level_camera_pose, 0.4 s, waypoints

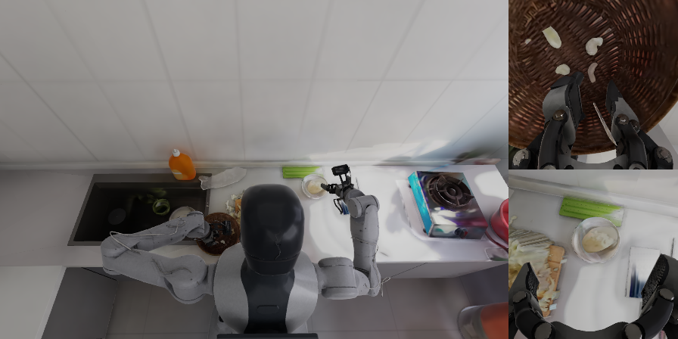R 382 1087 610, -21 59 78, 97 2 25, 121. L -203 1323 398, 22 98 2, 14 -2 -99, 24. Camera 1379, 0 85 53, 100 0 0
R595772403479559578597502525121 L449831349522598502514498401024

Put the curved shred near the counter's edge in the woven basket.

L444809360521597513550500414084
